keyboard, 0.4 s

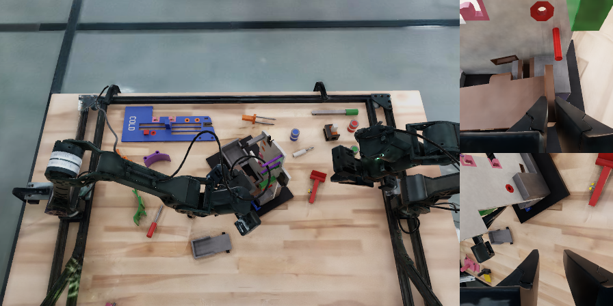R 246 822 321, -58 82 2, 82 58 -3, 19. L 40 959 327, 60 71 36, 51 0 -86, 6. Camera 1041, -1 90 43, 100 1 0

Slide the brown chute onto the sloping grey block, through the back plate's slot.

L> d1 f6 x6
